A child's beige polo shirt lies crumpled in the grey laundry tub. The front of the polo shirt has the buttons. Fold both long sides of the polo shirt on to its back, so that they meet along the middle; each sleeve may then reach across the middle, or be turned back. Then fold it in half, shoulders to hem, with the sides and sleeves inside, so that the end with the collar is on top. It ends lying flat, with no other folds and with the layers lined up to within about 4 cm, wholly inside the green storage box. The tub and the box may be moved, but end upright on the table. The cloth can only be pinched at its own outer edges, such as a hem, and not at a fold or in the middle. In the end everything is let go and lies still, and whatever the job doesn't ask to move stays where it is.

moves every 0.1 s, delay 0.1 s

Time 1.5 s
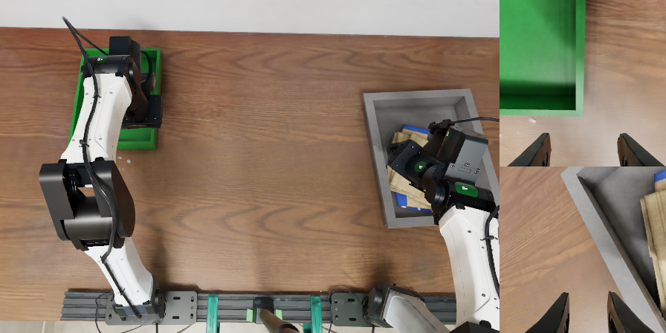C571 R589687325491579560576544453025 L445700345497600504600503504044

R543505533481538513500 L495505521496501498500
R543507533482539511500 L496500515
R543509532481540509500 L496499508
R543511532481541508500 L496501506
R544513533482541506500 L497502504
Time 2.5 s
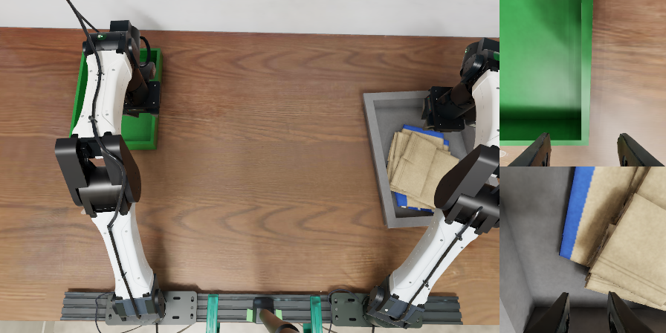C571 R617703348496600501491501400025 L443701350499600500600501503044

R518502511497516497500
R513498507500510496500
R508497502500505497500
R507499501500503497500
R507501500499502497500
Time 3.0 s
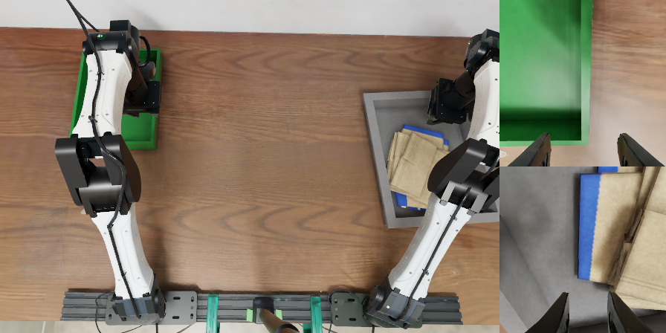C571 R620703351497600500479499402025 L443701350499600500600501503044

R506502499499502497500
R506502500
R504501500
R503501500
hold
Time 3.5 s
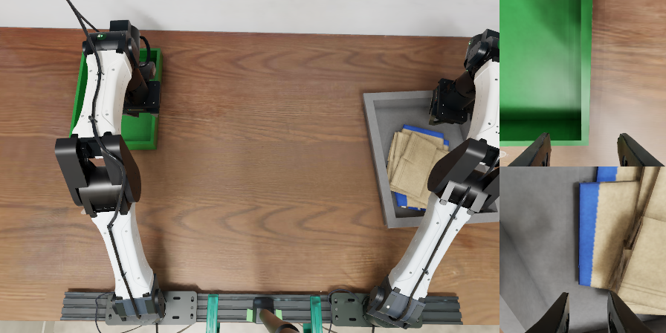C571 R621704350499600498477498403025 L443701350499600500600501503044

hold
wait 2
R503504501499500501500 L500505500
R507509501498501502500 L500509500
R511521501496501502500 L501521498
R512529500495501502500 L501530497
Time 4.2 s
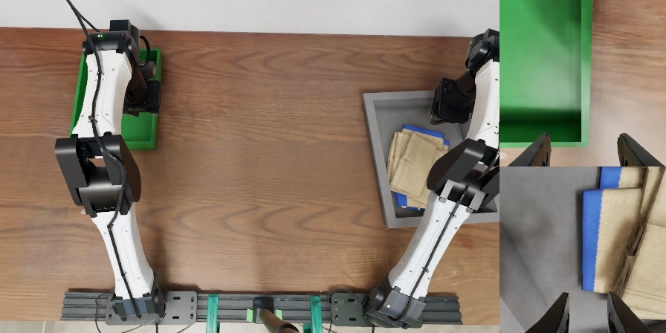C571 R624706351499600497476497403025 L443702351498600502600501503044

R508526499496500502500 L502529493497500500500
R503521498 L502527492497500500500
R500515499 L502525493497499500500
R498515497 L502524493497499500500
R497507496 L502521493497500500500
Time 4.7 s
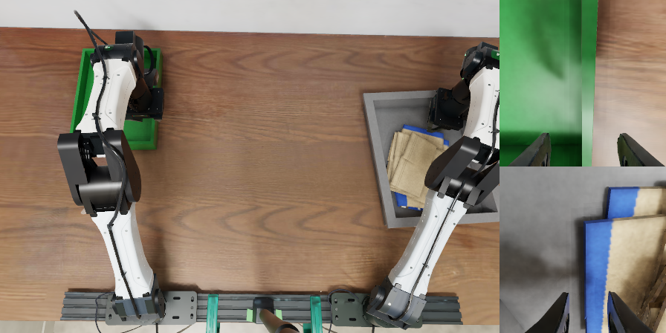C571 R626718350497600492474492404025 L443711351498600502600501503044

R498500498 L502519493497500500500
R498496498 L502518493497500500500
R498499498 L502517493
R498501498 L502517493497499500500
R497503497 L502516493497499500500
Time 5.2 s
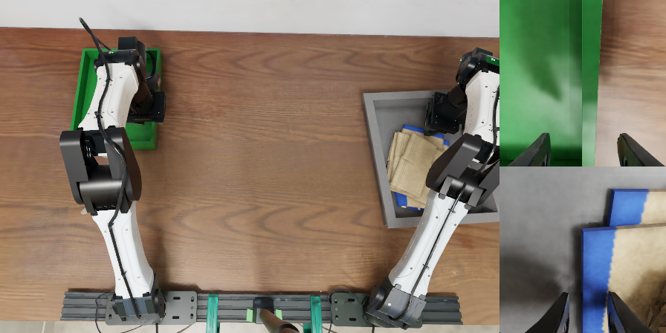C571 R626720350498600493474493404025 L443715351499600502600501503044

R497504497 L502515493
R496504496 L502513493
R496504496 L502511493
R496504496 L502510493
R496504496 L502509493
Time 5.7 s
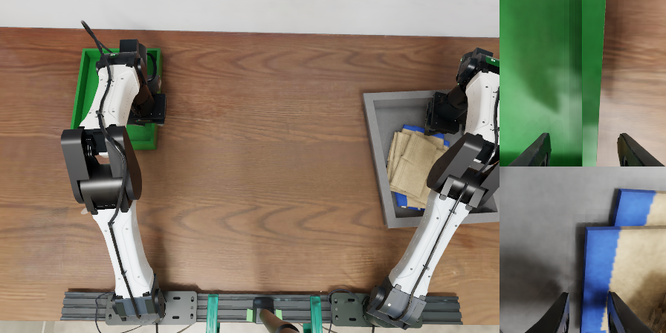C571 R627720351498600494474494404025 L443716351499600501600501503044

R496504496 L502509493
R496504496 L502507494
R496504496 L501504497
R496504497 L501501499
R497504498
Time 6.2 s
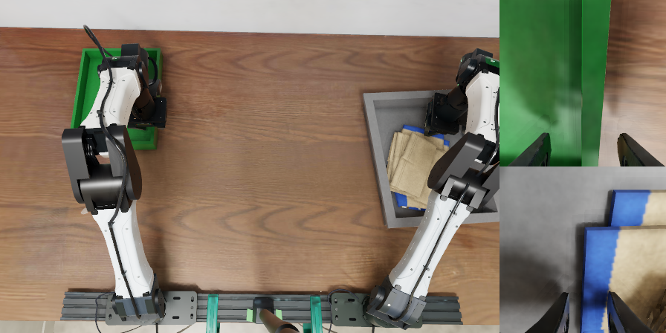C571 R626720350498600494475494403025 L443719349499600499600501503044

R497504498
R497504499
R498504498
R498504498
R497504499
R497503499
R498503499
R498504499
R498504499
R498503499499500501476 L500500500500500500460
R498504498499500501476 L500500500500500500460
R499505499499500501490 L500500500500500500480
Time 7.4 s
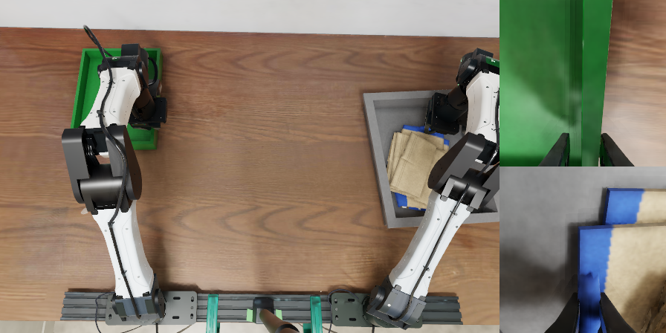C571 R626720350498600494475494403011 L444719349499600499600501503008

R499504499499500501490 L500500500500500500492
R499504500499500501490 L500500500500500500492
R499504500 L500500500500500500492
R499504501
R500504501
R500504501
R499503501
R499503500
R499503500
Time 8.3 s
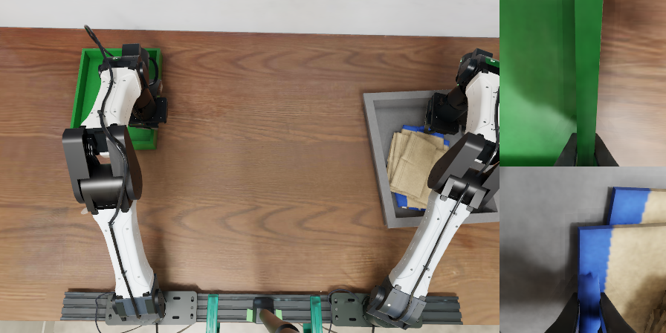C571 R626720350498600494475494403011 L444719349499600499600501503008

R499503499
R499503499
R499503499
R499503499
R499503499
R499503499
R499503499
R499503499
R499503499
R499496499501500500490 L500498500
R499490499 L500495500
R498472498503500499490 L502491499500497500492
R499455499507500497490 L504487500500493500492
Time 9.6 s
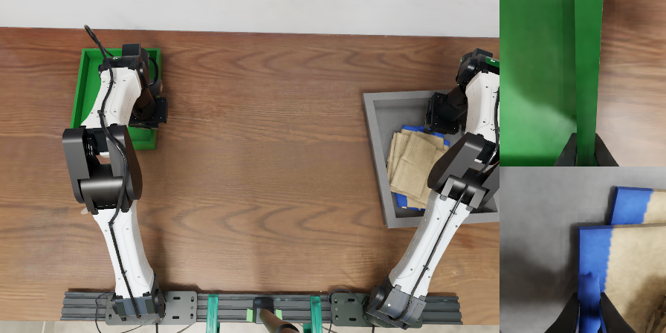C571 R626720350497600494475493403011 L444719349499600499600501503008

R499437500510500496490 L508487500501481500492
R499420502514500494490 L511488499501469500492
R497410503516495492490 L510488499501460501492
R495408502517491490490 L508488499501455501492
R492416497515482488490 L503488499501453501492
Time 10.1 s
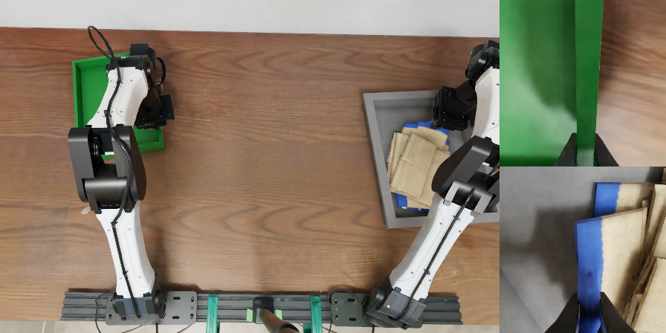C571 R625705349501600501478501403011 L449719349499600498595501530008

R488423495512474485490 L498488500501452501492
R484427495511468483490 L492488501502452501492
R484428495512466481490 L488488501502453501492
R485429493512465481490 L482488501501453502492
R486428491512465480490 L476488501501453502492
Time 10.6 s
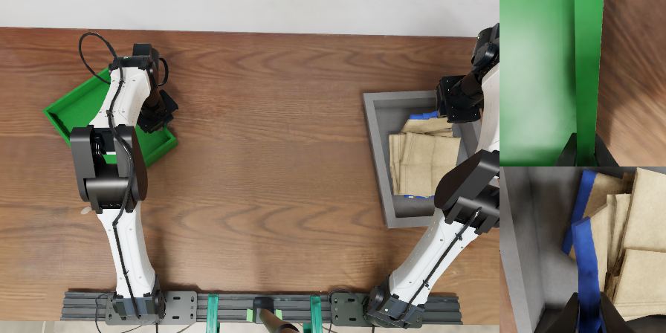C571 R618689347510599512514510402011 L449719349501600497567502574008

R486430490511465479490 L469488500502453502492
R484431489511465479490 L464489499502453503492
R484432488510466478490 L460491496501454504492
R483432487510466476490 L459493494501456504492
R483432486510467475490 L469496495501469505492
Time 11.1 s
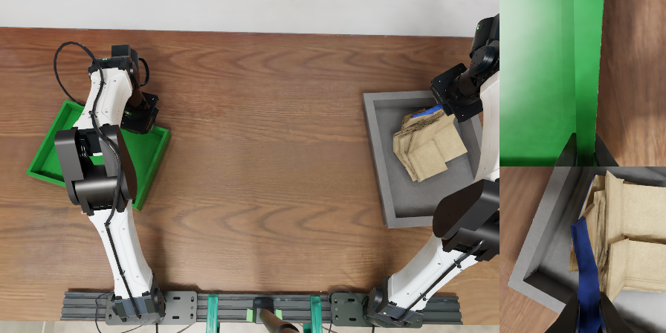C571 R611674345520594526557511419011 L439719349504600497519502598008

R483432485510467475490 L478499495500480505492
R484432485510468476490 L485500494499488505492
R484433484510468476490 L486501495499491505492
R483434483510469475490 L486501495499492505492
R481435482510469474490 L486501495499493505492
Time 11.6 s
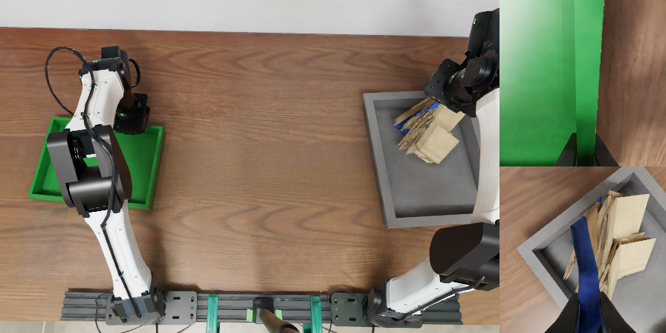C571 R604659343527587542587497450011 L437719349504600498508502600008

R481435481510470472490 L486501495499493505528
R481435481510471471490 L486501494499493505528
R482436479510472471490 L487500495499494504519
R482437478510473471490 L490497498500497503500
R482438477510473471490 L493488500
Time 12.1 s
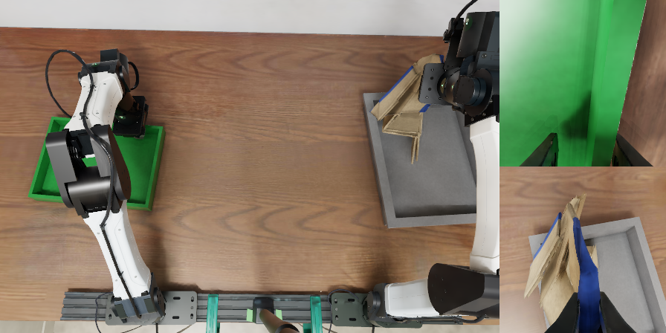C571 R594644341530575558595471487011 L434720347501600497501503600035

R482439477510474472490 L496481501
R482440476511475471490 L499463501
R481440475512477469490 L500444505504500501500
R481441473512478468490 L504435499516506497500
R482441472512479468490 L508431495529512494500
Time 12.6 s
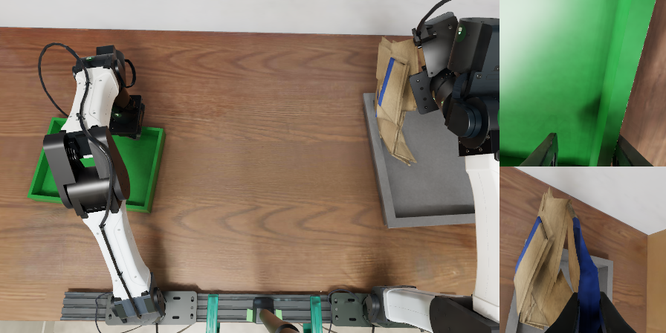C571 R584630338529560574579441517011 L434712345501600495501505600035

R484443471511480468490 L515432484534518490500
R483444471511480469490 L521439477533522488500
R483444470512482468490 L526451474532526490500
R483445469513484467490 L528456474532528492500
R483446468514486466490 L529456475533529496500
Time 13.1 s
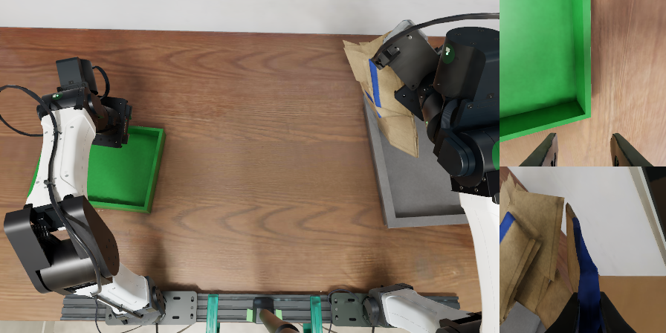C571 R573617335524543587543415530011 L437690336511591539517460590035

R485447467514487466490 L529454476534529498500
R487448466513488466490 L529456476534529502500
R488448465513489466490 L528457475534529505500
R487448465514491466490 L528459475534529508500
R488449464514494466490 L528460475534529510500
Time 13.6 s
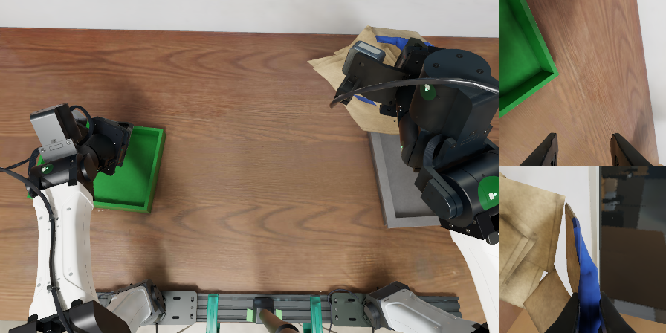C571 R559604331516523596497403524011 L443674326522567571541428556035

R490451464514496466490 L528462475534529513500
R494453464513498467490 L528464475533528515500
R502459467511500473490 L528465474533527517500
R509465470510501480490 L527466474533526518500
R516471473508503489490 L527467473533526521500
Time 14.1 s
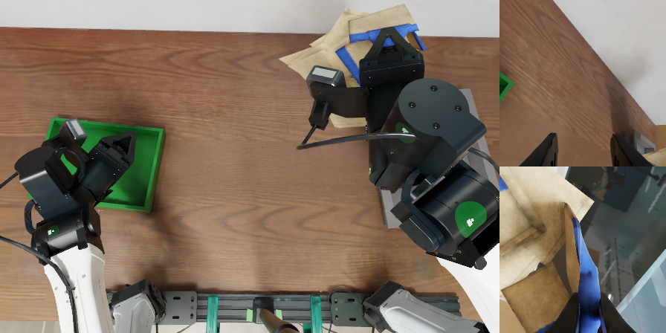C571 R548594326511506599456411511011 L449661317531538587565424510035

R519475475507503496490 L527469473532525523500
R520477477507503501490 L528470472532524524500
R520477477507502503490 L527471472532524525500
R519477477507502505490 L527473471530523526500
R519476477507501505490 L527474471529522528500
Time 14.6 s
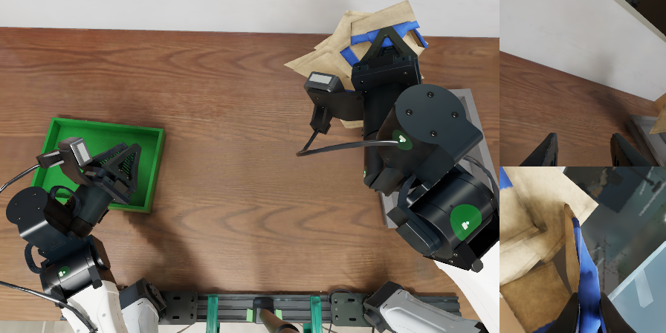C571 R548593325513505599449415511011 L454649308543513590581452468035

R517478480507501505490 L527476471529521528500
R512484486505501504490 L526476471529520529500
R506494493 L522483475523517523500
L519488480517515518500
R498502502 L515495485510512511500
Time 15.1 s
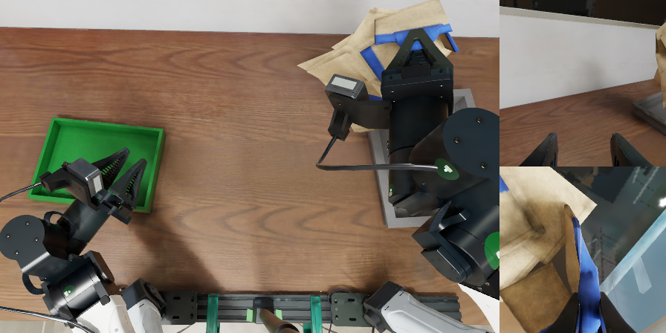C571 R553587319514499599453412506011 L460640300555500584583491445035

R498502502 L512498489506509508500
R498502502 L509499492504507505500
R498502501 L508499493504505505500
R498502501 L507498494503505504500
R498502502 L507498494503504504500
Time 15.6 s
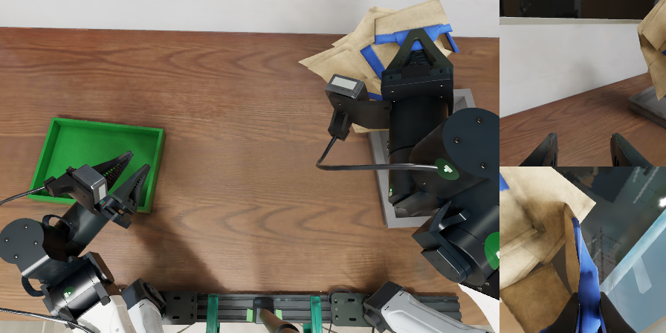C571 R553587319514499599453412506011 L461640299559500581581496442035

R498502501 L506499495503504503500
R498502501 L504498497502502502500
L502499498
hold
hold
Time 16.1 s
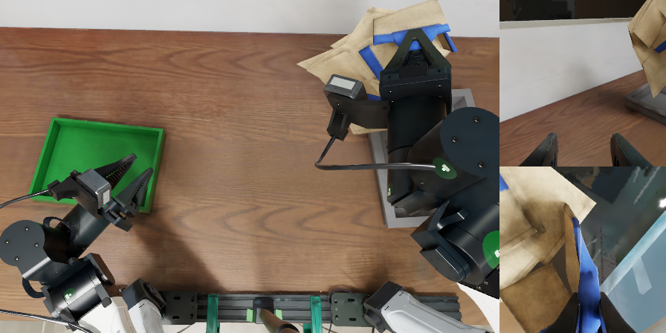C571 R553587320514499599453412506011 L463640297561499579579500439035

hold
hold
hold
hold
hold
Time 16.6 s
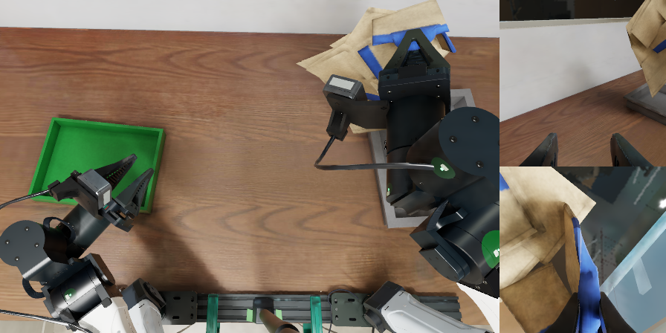C571 R553587320514499599453412506011 L463640297561499579579500439035

hold
hold
hold
hold
hold
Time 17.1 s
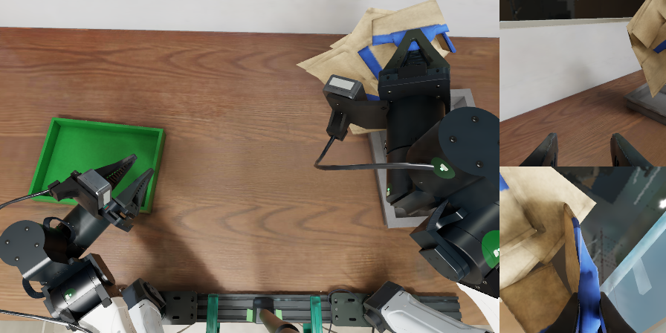C571 R553587320514499599453412506011 L463640297561499579579500439035

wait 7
R499499500500497501490
R497500500500494501490
R494499500501487502490
R491497498502481503490
R489494495503476504490
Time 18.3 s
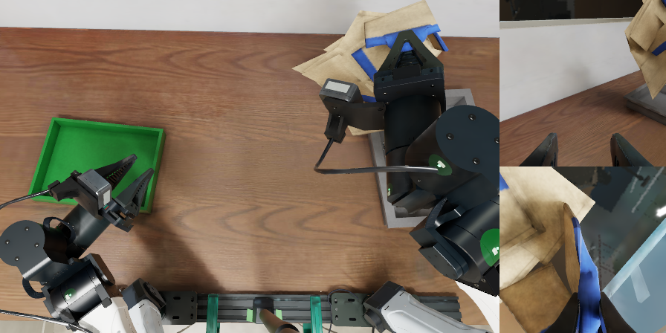C571 R551590321506501600452412504011 L463640297561499579579500439035

R486491492503472505490
R482492492503469504490
R479493492503467504490
R476495492503466503490
R474493490503466503490
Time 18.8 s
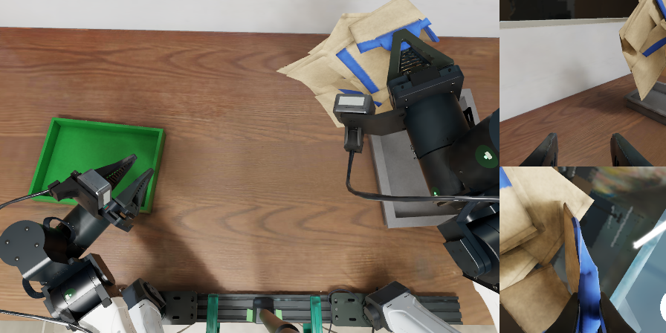C571 R548590322475500597456411489011 L463640297561499579579500439035

R474491487504465504490
R475490486504465503490
R475493486503465502490
R474495487502465502490
R475496487501465501490
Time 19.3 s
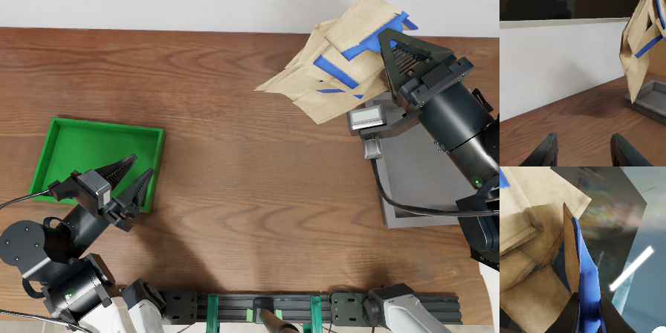C571 R542588321442496581466410472011 L463640297561499579579500439035

R477496486501466501490
R479493485502466500490
R481489483503467500490
R483486481504467500490
R484484479505468500490
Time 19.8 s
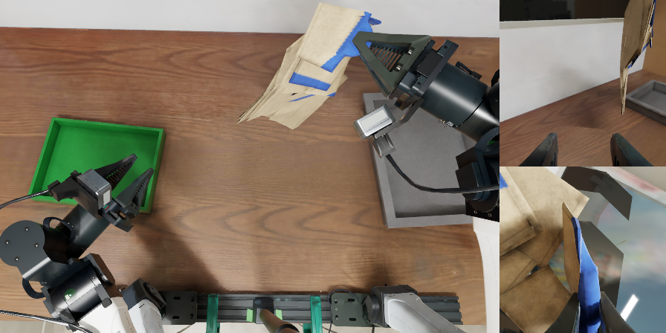C571 R535591321416498554479409464011 L463640297561499579579500439035

R486485479505469499490
R488486481504471499490
R492487483504477499490
R494489484503479498490
R494489485504479498490
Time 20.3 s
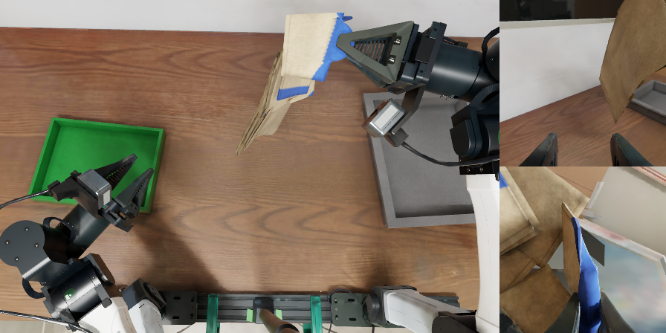C571 R529590318403498524492409459011 L463640297561499579579500439035

R496489487504482498490
R497492489504485499490
R499491489505488499490
R500491490505492499490
R501491491503495499490
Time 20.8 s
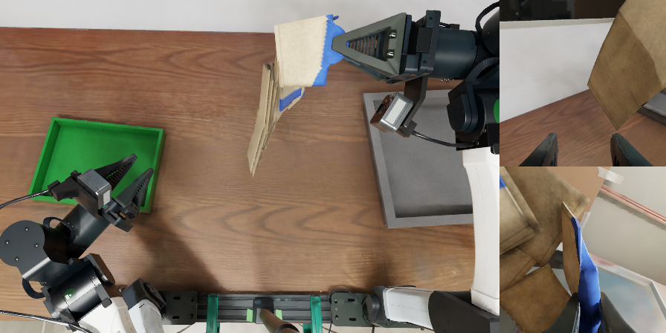C571 R528590317400499507498409458011 L463640297561499579579500439035

R501491493505497500490
R501491494506498500490
R501493496505498500490
R501495497
R501496498
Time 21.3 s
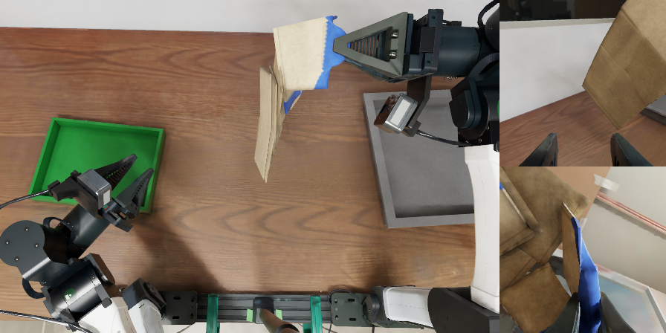C571 R527588315400499504499411455011 L463640297561499579579500439035

R501498500
hold
hold
hold
hold
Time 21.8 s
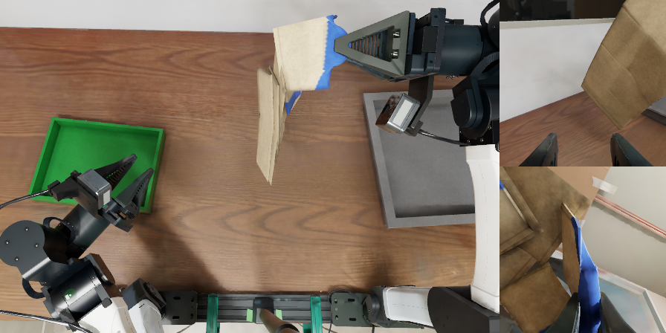C571 R527587315400499503499411454011 L463640297561499579579500439035

hold
hold
hold
hold
hold
hold
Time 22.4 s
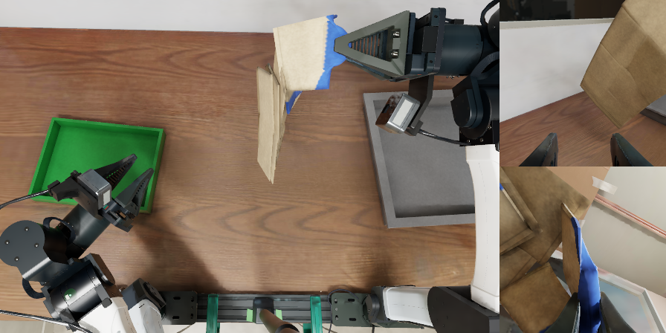C571 R527587315400499503499411454011 L463640297561499579579500439035

hold
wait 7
L504503508502503501500
L509506515503506502500
L518516535504513503500
L524528552504517503500
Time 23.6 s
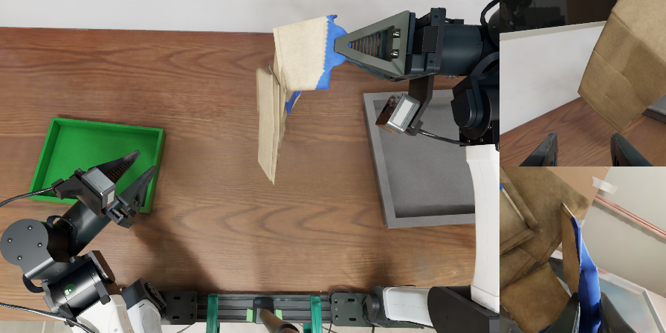C571 R527587315400499503499411454011 L466637300568496573573511432035

L528538565504519503500
L531543567505520504500
L534539566508521505500
L537530565511522506500
L539525561514524506500
